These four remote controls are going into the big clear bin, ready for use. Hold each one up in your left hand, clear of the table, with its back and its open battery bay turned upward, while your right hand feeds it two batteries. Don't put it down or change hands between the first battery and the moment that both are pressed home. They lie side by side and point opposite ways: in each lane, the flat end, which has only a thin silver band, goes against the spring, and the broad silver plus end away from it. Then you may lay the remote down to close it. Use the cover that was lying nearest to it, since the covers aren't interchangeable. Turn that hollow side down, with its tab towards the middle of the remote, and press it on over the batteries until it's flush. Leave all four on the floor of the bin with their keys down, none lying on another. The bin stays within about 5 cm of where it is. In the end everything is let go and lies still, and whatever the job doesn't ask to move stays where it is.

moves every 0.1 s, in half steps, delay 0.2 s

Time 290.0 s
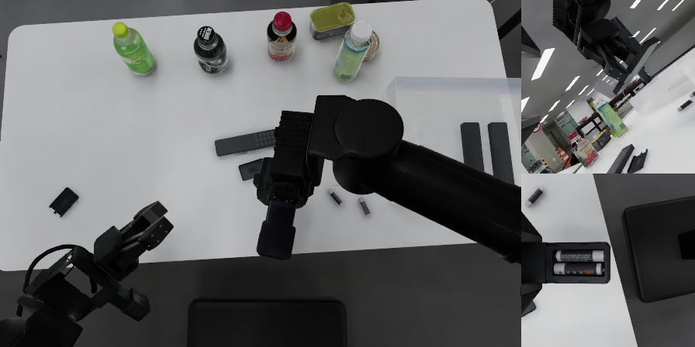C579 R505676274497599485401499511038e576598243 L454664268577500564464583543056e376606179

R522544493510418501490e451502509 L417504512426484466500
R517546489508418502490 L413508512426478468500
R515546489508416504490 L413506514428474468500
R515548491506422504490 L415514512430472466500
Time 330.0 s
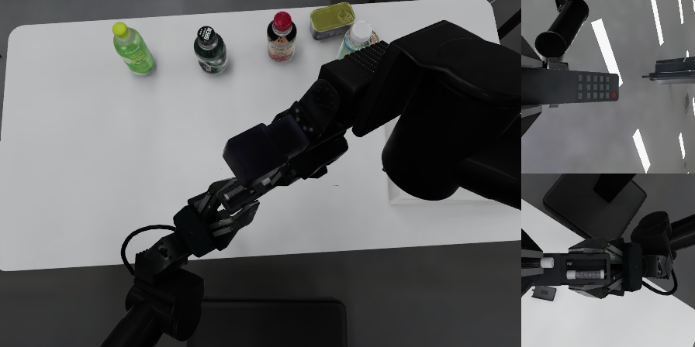C579 R501635278466591476443500582010e591574243 L491641273568443546444500583038e425643182

hold
R483496489
R463490476
R456488470
R459490474
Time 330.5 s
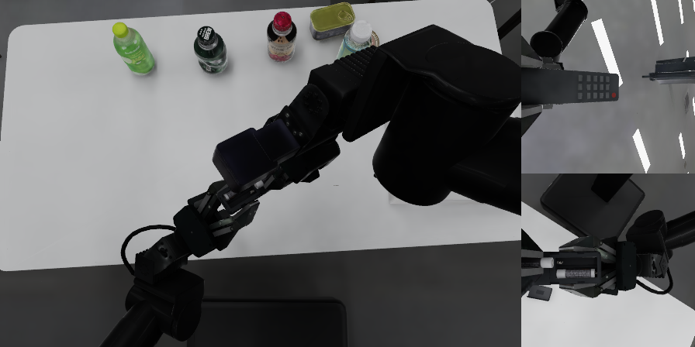C579 R497635276466591476444500583010e589574244 L491641273568443546444500583038e425643182

R473500483
R481508487
R488512491
R492514492
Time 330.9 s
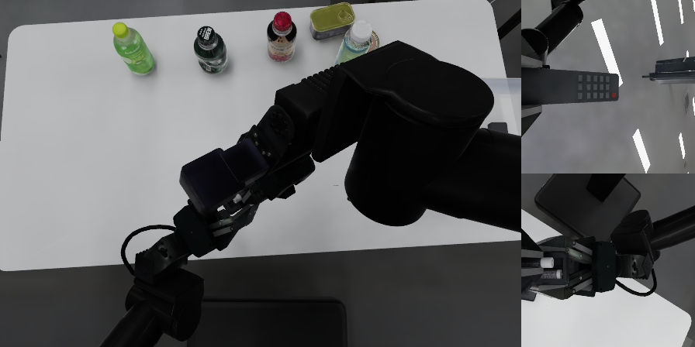C579 R491634272465591477444500583010e586574245 L491641273568443546444500583038e425643182

R498510496
R500506498
hold
hold
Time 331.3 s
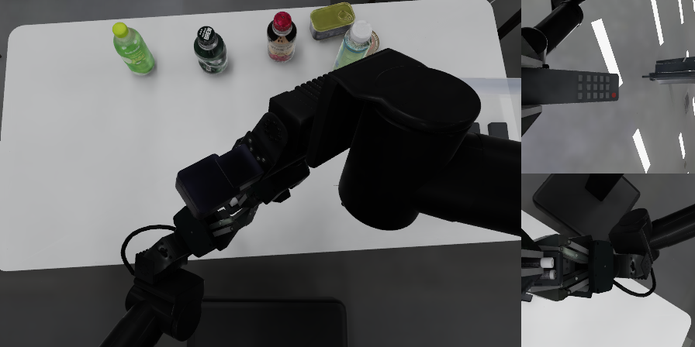C579 R490636272465591476443500582010e585574245 L491641273568443546444500583038e425643182

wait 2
R500500500500500500514
R500500500500500500508
R504488502509500486505
R506476506517500475500
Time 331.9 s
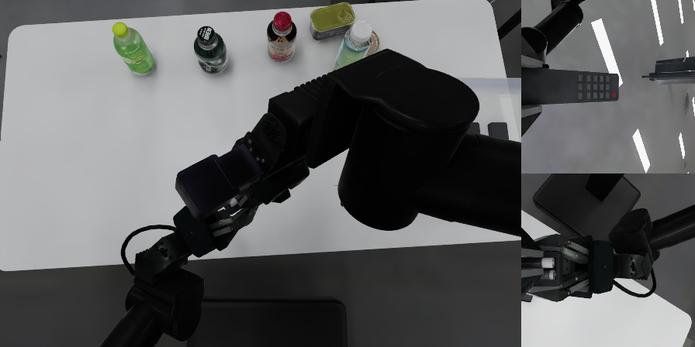C579 R490636271466591476443500582015e584574246 L491641274568443546444500583038e425643182

R498476504513498485483
R500488506504498496483
R502506504500500498492
R496514500
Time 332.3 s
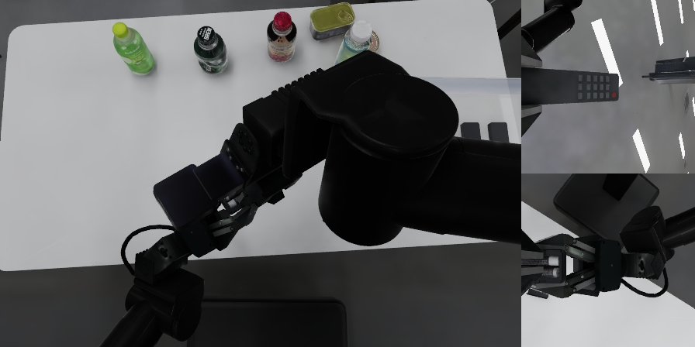C579 R491633272475595483443500582004e581569247 L491641274568443546444500583038e425643182

R492516494
R492516494
R492512494
R494510494
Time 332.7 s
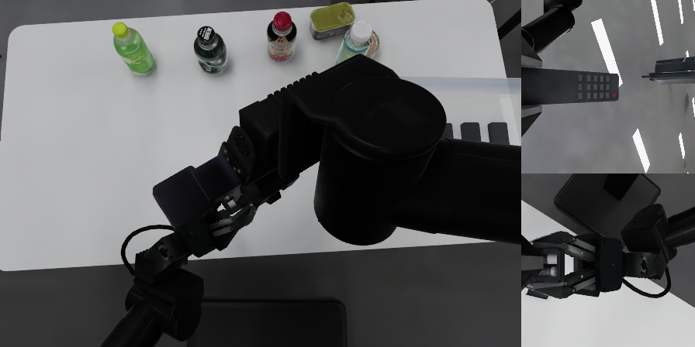C579 R490635272476596484443500582000e580570247 L491641274568443546444500583038e425643182

R496508496
hold
hold
hold
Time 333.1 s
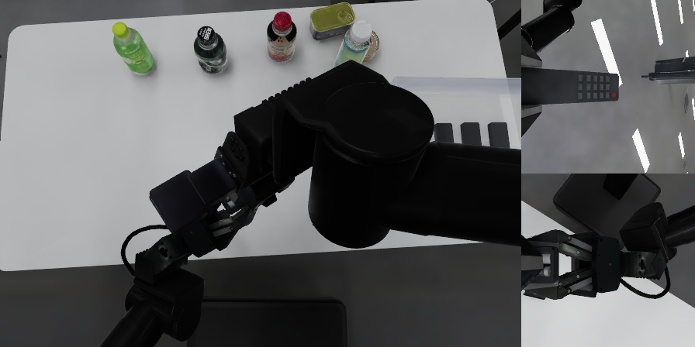C579 R489637272476596483443500582000e579571248 L491641274568443547443500583038e425643182

R512488509500500500514
R521472519500500500510
R534478530502502500528
R538490536502502500522
R542504532500502500534
R542512530500502500524
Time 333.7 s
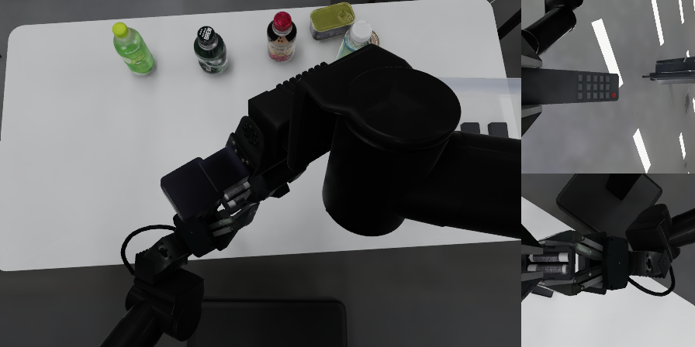C579 R494634276476596483443500582028e582570246 L491640273568443546444500583038e425643182

R529526518500502500516
R514540507500502500506
R502536498
R498530496
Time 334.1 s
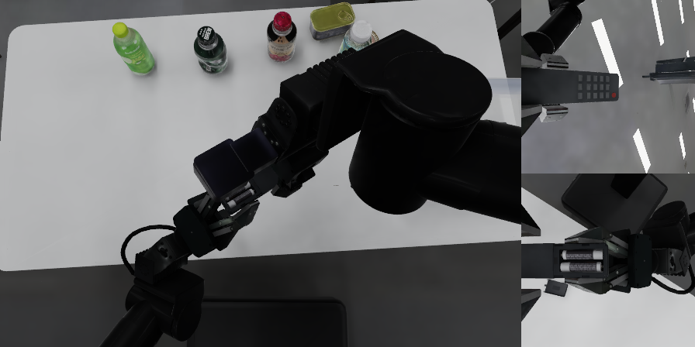C579 R499638280476596484443499582052e585571245 L491640273568443546443500583038e425643182

R496514498500498500466
R498504500500498500466
R500498502500500500478
R500496502500500500483
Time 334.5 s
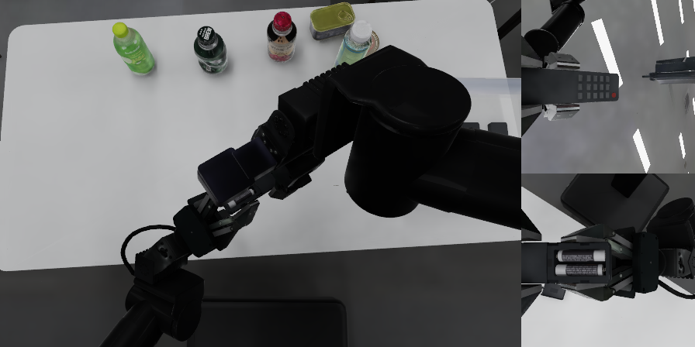C579 R499643279476596484443499582040e585574245 L491641274568443546443500582038e425643182

R500496502500500500483
R500496502500500500483
R500498502
R500498500
R500498500
hold
L500500498500500500519
L500500500500500500519
L500500500500500500515
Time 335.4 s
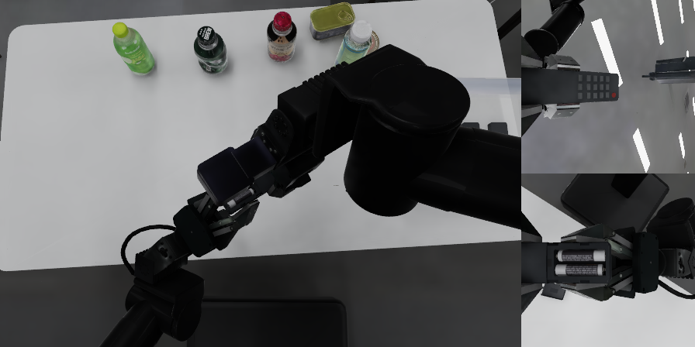C579 R499643279476596484443500582038e585574245 L491641274568443546443500582040e425643182

L500502500498500500505
hold
hold
hold
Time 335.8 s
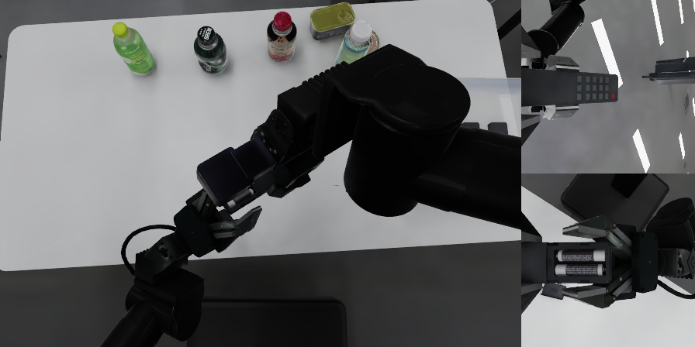C579 R499643279476596484443500582038e585573245 L491640274568443546444500583056e424643182

hold
L479500485492506498500
L455500472482512497500
L451516473460526494500
L457530482442540491500
L476538495432544490500
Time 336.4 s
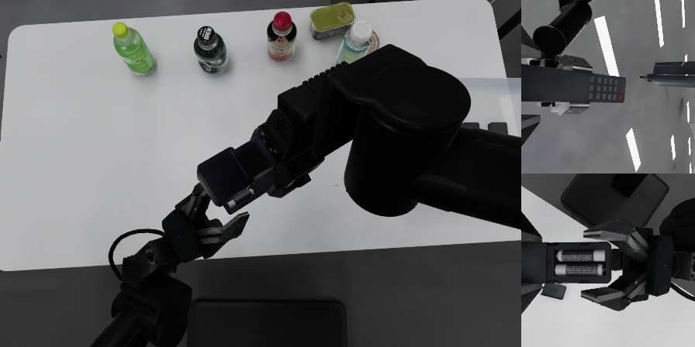C579 R499643279476596484443500582038e585573245 L486641271569447549449512585056e416640179

L487544511425544488500
L499540520423540486500
L501534528423534488500
L502530530420530490500
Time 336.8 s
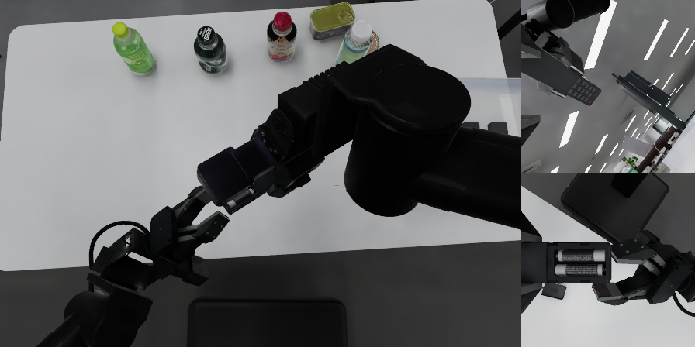C579 R499643279476596484443500582038e585573245 L481651272580466550479562575056e398630180

L500528532418526490500
L498530534418518490500
L498532534416514490500
L500534532414510492500
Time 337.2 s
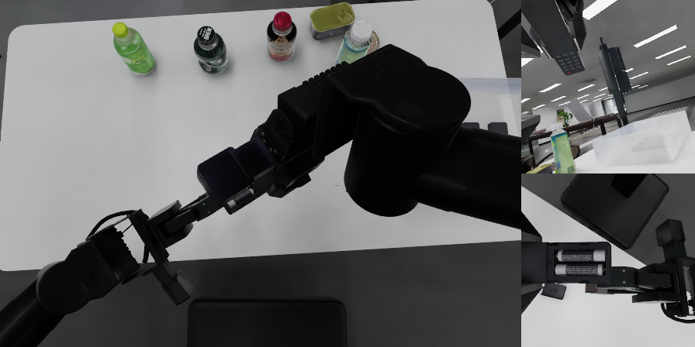C579 R499643279476596484443500582038e585573245 L482660276588489546499597524056e392624190

L502532534414504492500
R504534494502502496490 L504534532414498492500
R509570488504502492490 L507540528414494494500
R513610475505504486490 L507544524414490496500
